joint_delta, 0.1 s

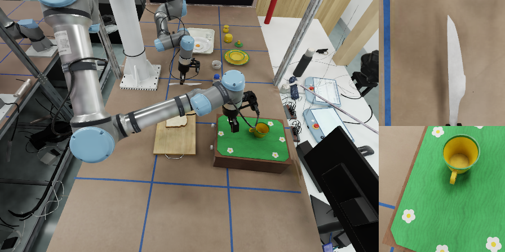R joints 76 -81 102 -81 136 17, 572 -584 259, 16 12 -98, 24 -97 -8, 87. L joints -19 -152 -74 -87 -111 -80, 302 -116 71, -14 -1 -99, 5 -100 0, 11. Camera 400 -1124 1003, -2 57 -82, 100 5 0

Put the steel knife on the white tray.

L465631339545478539489
